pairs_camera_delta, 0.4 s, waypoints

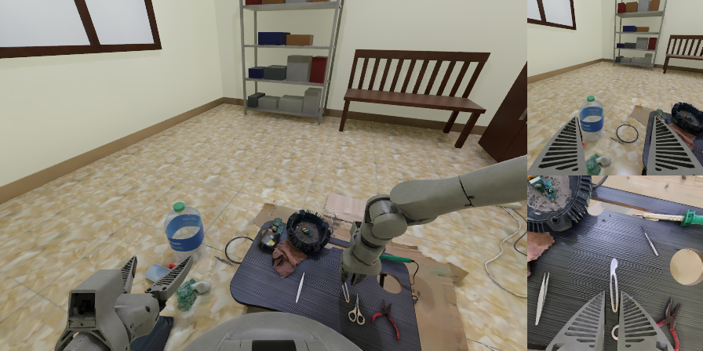R 280 350 704, 0 77 63, 99 10 -12, 22. L -233 197 488, 0 -23 97, 100 -3 -1, 119. Base. Camera 727, 1 -84 -55

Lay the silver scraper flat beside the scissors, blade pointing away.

R: position x=+8 y=+18 z=+28 rotation rx=-0.5 ry=+0.3 rz=-0.7 grip=+2 | L: position x=+0 y=+0 z=+0 | base forward=+0 left=+0 turn_left=+0.0
